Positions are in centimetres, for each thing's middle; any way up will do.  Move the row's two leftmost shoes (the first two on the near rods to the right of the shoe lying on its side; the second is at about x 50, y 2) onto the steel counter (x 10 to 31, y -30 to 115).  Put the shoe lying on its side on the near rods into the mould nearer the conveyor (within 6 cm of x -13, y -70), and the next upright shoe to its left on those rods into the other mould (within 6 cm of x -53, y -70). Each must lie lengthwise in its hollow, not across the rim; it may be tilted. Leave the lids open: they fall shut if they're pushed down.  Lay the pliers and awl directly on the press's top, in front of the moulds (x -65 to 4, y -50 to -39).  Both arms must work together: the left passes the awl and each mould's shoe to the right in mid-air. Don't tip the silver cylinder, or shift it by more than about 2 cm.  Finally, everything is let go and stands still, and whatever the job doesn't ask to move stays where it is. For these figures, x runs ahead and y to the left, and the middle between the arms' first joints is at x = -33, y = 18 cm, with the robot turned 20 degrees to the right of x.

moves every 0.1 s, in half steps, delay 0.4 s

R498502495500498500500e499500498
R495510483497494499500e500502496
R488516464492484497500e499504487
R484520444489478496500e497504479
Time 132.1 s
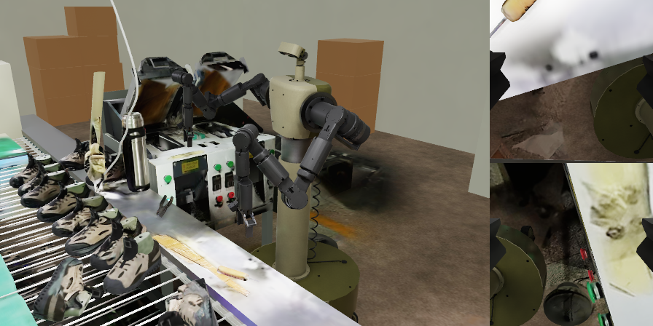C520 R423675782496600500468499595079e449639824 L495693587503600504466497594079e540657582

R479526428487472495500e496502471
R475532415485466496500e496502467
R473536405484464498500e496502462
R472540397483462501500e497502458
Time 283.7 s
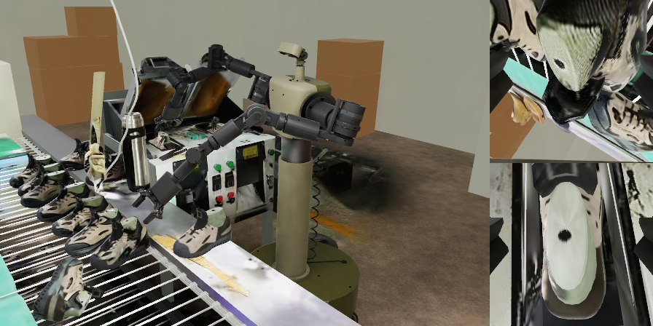C520 R383668845462576552585506553077e458580851 L389700631429569488558548434076e506596634

L483522497
L482522495e501556478
L482524495e506566478
L484524494
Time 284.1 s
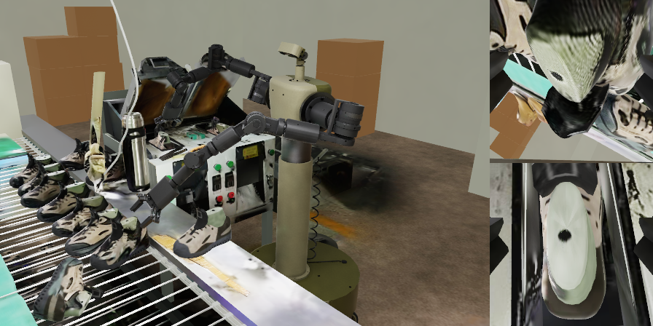C520 R383668845462576552585506553077e458580851 L386704631428568486556545430076e505604635

L492516497501500497477
L502510499501500497477
L503504501502500499483
L500500500
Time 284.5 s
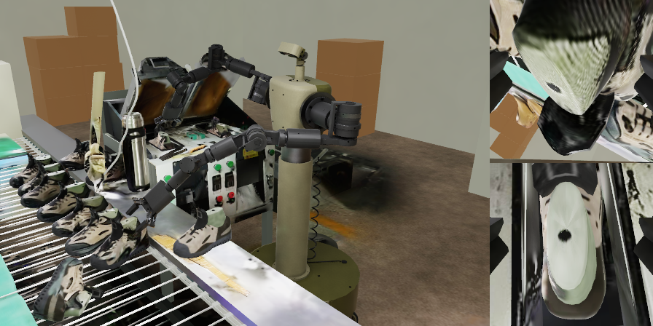C520 R383668845462576552585506553077e458580851 L381708630428568486555545430076e506615632

L500500500
hold
hold
hold
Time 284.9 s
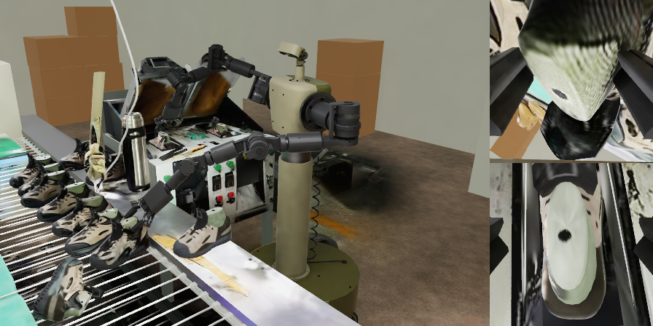C520 R383668845462576552585506553077e458580851 L380708631428568487555546430054e507621631

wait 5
L507502490
L513502479
L513500475
L516504471
L500500500500500500500
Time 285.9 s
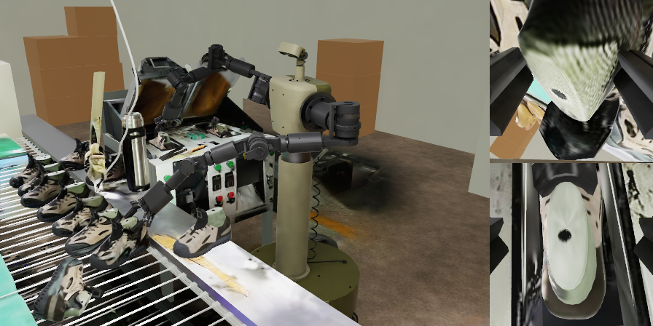C520 R383668845462576552585506553077e458580851 L380708631428568488556546431054e507621631

L500500500
L505510511
hold
Le500506500
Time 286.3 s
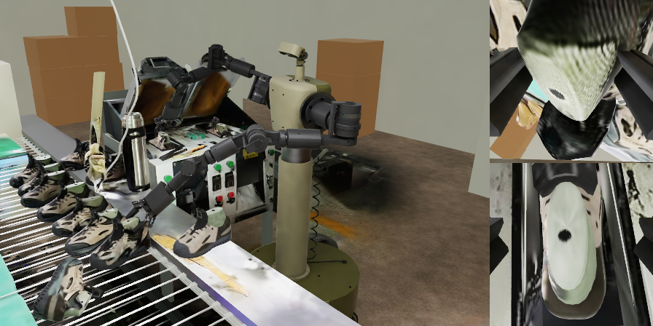C520 R383668845462576552585506553077e458580851 L382708629428568488555546431055e506614630

hold
hold
hold
L503500488
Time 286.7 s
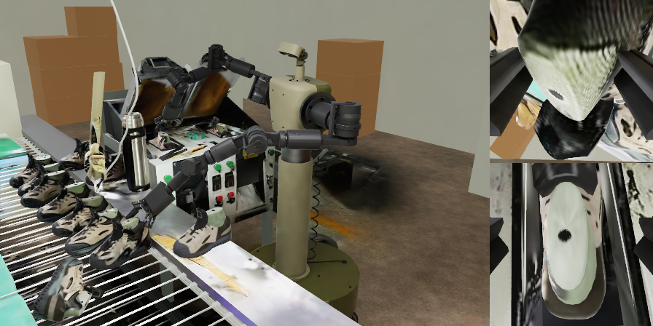C520 R383668845462576552585506553077e458580851 L382709630427568488555547431055e506615630

L509500476499500498500
L511498471
L507498477497498499500
L510502478
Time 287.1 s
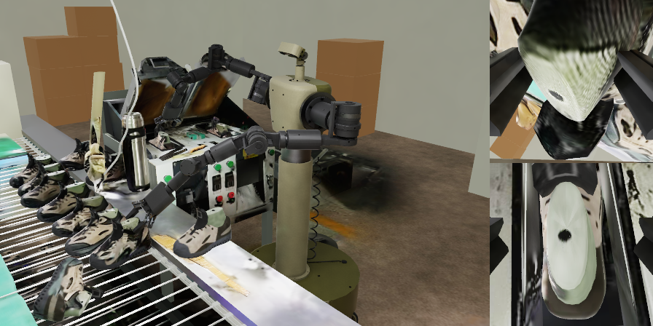C520 R383668845462576552585506553077e458580851 L382709630427568488555547431055e506615630

L514506476
L515504474
L516506471
L511504480
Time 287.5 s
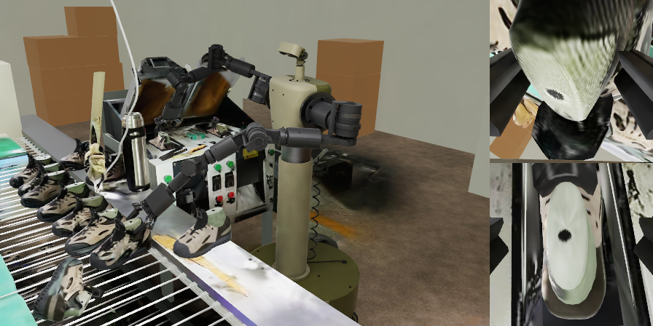C520 R383668845462576552585506553077e458580851 L383708626428568487555546431055e505611627

L505498491499500498460
L498492501500500500460
L501484497498500496460
L505474496496500495460
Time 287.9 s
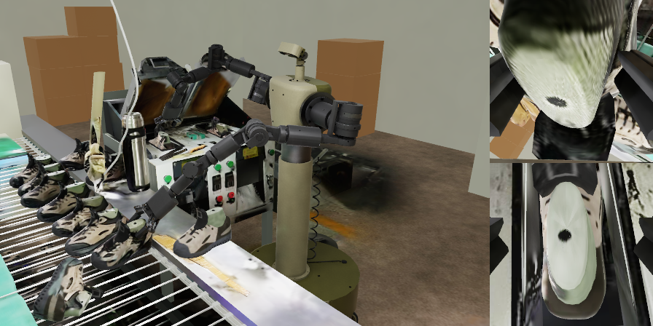C520 R383668845462576552585506553077e458580851 L386710621428568487556546431055e505607625

L505470496495500493460
L503470497495502493490e501476493
L501472497497502497490
L503472497495500493490
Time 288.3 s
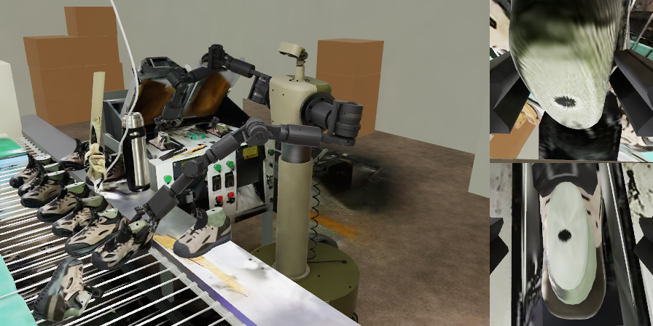C520 R383668845462576552585506553077e458580851 L388709619430570486558544431049e505605624

L503470497491500491490
L502468495491500491490
L503470497494500492490
L503472497494500492490
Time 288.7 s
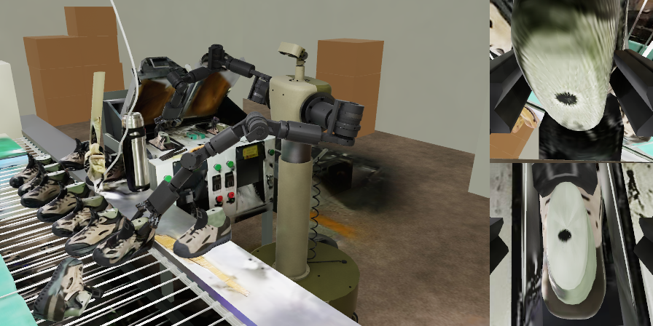C520 R383668845462576552585506553077e458580851 L390705618434574483560537429049e505600624

L503470497491500491490
L505468496491500491490
L503472497494502492490e501506497
L499484498e501508493
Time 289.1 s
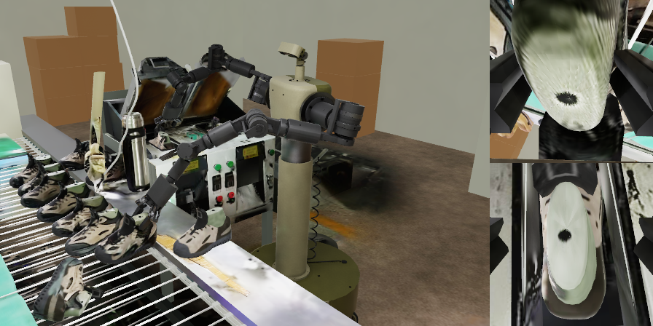C520 R383668845462576552585506553077e458580851 L392700617440578479563528427049e505598625

L497494497
L497496499
L496494502
L496494502
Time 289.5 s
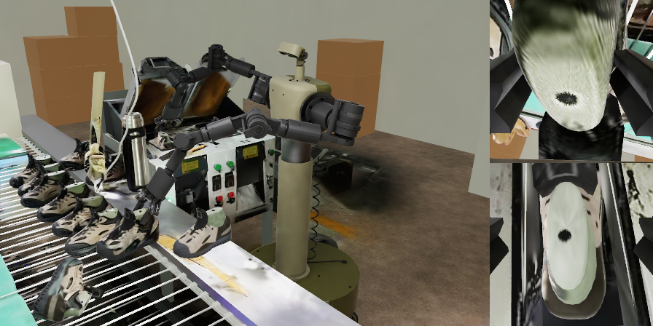C520 R383668845462576552585506553077e458580851 L393695616446580476564521426049e505598626

L496496500
L494496501
L494494501
L496494502
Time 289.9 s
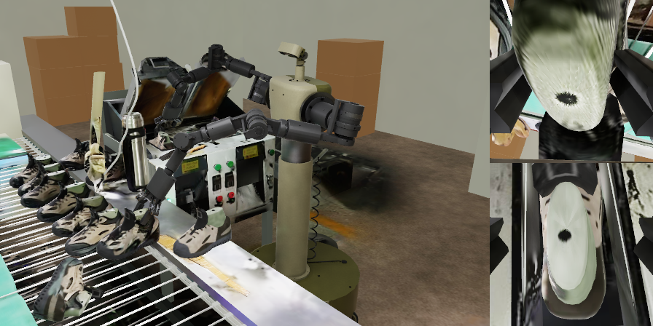C520 R383668845462576552585506553077e458580851 L394695616446581476564520425049e505599626

L496496502
L496496500
L496494500
L496494502
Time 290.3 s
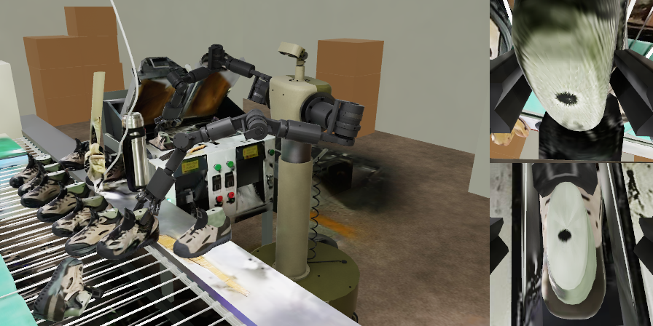C520 R383668845462576552585506553077e458580851 L394695616446581476564520426049e505599626

L497492503500502500490e501494502
L507490512498508496490e501480497
L521484528497518493490e504458489
L534474546496528491490e509438485
L542464560497534488490e514424483
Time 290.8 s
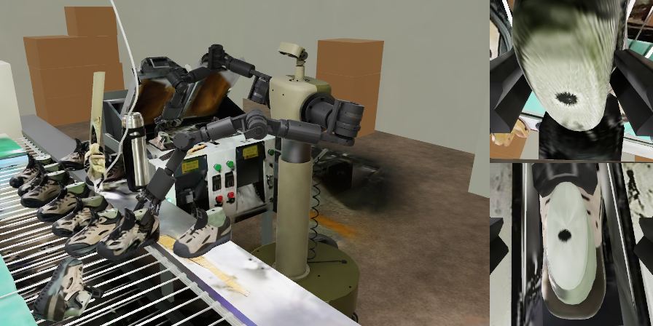C520 R383668845462576552585506553077e458580851 L394695616446581476563520425049e505597625

L553456575497540488490e520418485
L563450588496544491490e526414484
L570446594494546492490e530416484
L571446591495546493490e532424488
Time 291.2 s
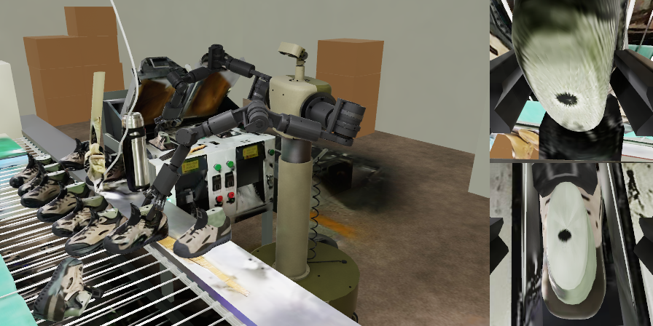C520 R383668845462576552585506553077e458580851 L401692624449584482552513416049e507588623

L566452580497542497490e533434490
L553462562497532499490e527450492
L531474536498518501490e515472495
L508488514499506503490e506488499
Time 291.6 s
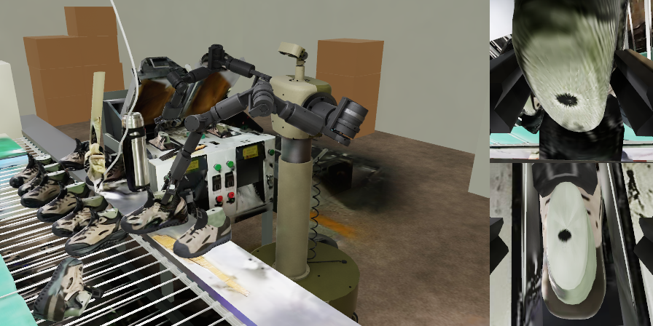C520 R383668845462576552585506553077e458580851 L416683642453588496522507403049e512572620

L497494503
L496496502
L496496502
L496496502
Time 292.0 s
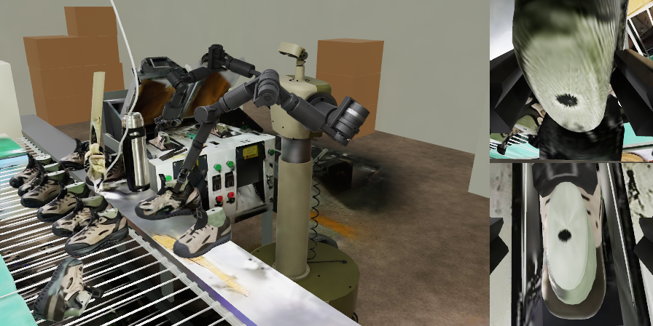C520 R383668845462576552585506553077e458580851 L425678652455589503503505400049e516563619

L496496502
hold
hold
hold
hold
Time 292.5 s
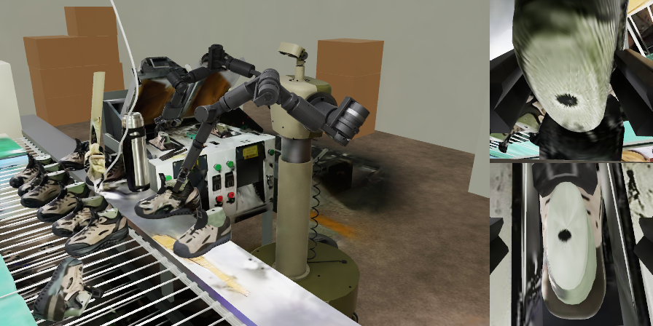C520 R383668845462576552585506553077e458580851 L425677652454589503502504400049e516563619

L501510508502508499490e495510485
L505532526507526501490e487536447
L507552541512544508490e483570402
L506556543515552515490e490598378
L504546533516548521490e501608377
L500532515514534522490e514598398
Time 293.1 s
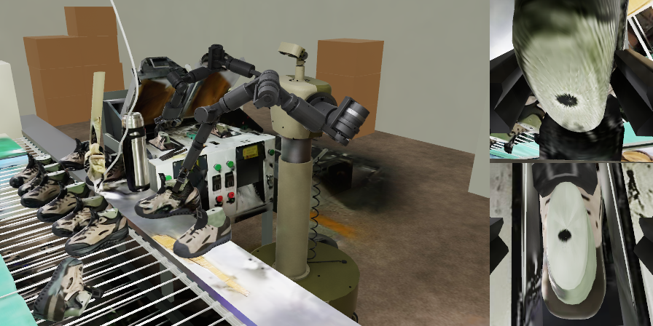C520 R383668845462576552585506553077e458580851 L425679654454589507496506400049e516566615

L499518503510520517490e515566434
L500506500503506507490e508526473
hold
hold
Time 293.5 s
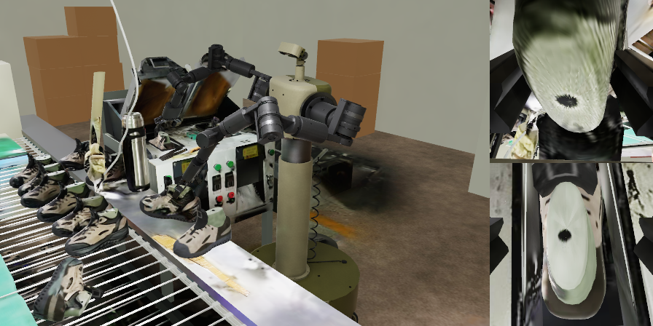C520 R383668845462576552585506553077e458580851 L426688662450581532460512409049e514582594

hold
hold
L500512500
L500524500
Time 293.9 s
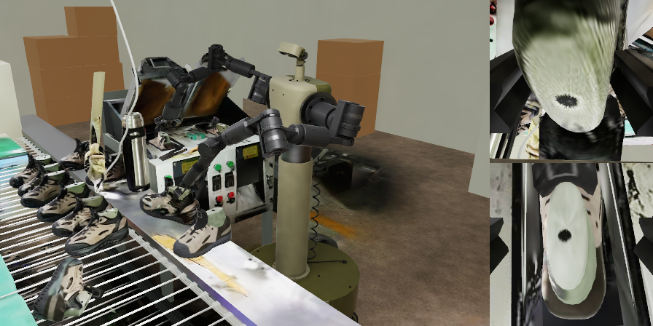C520 R383668845462576552585506553077e458580851 L426690662448577537455512411049e516590587

L500530500
L500520500
L504516500
L504516500
L507516497
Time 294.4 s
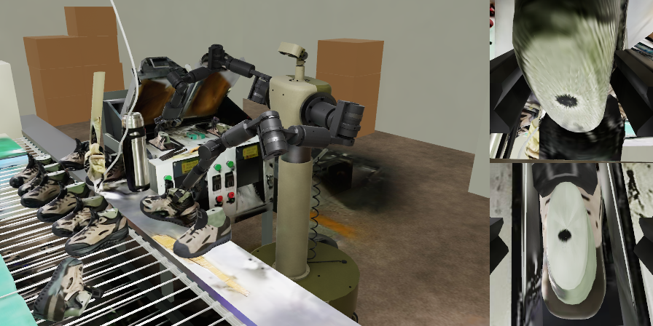C520 R383668845462576552585506553077e458580851 L426693662448577537455512411049e516591587

L511516495
L509514496
L505512496
L504510498500502500529
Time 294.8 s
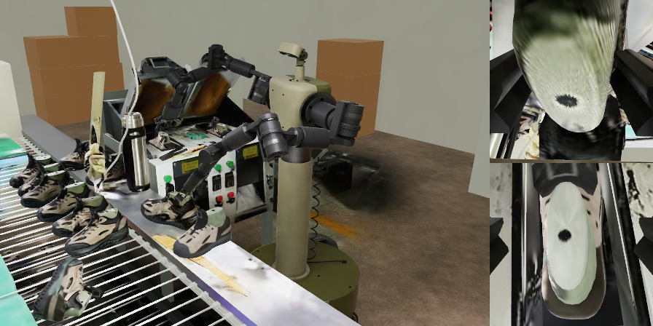C520 R383668845462576552585506553077e458580851 L427697662448577537455512412049e515593588

L504506498500502500529
L504504498499500498527
L502504499499500498511
L501504497
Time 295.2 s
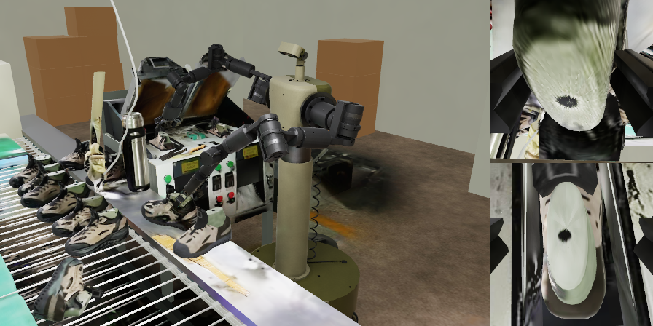C520 R383668845462576552585506553077e458580851 L427698662447576538455512412049e515594587

L502502499
L504504498
L507492495
L508480494
